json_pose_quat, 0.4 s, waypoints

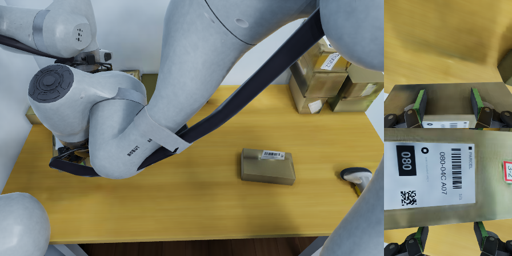R 299 216 127, 27 8 -96, 33 -95 1, 73. L 428 261 124, -29 5 -95, 32 -94 -15, 71. Camera -104 -6 716, 65 -3 -76, -3 -100 1
{"right": {"position": [0.299, 0.216, 0.127], "rotation": [0.019, -0.976, -0.164, -0.141], "gripper": 0.073}, "left": {"position": [0.428, 0.261, 0.124], "rotation": [0.053, -0.974, -0.172, 0.140], "gripper": 0.071}}

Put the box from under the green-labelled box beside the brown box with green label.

{"right": {"position": [0.322, 0.254, 0.095], "rotation": [-0.002, -0.986, -0.035, -0.163], "gripper": 0.072}, "left": {"position": [0.394, 0.271, 0.081], "rotation": [0.071, -0.982, -0.046, 0.171]}}
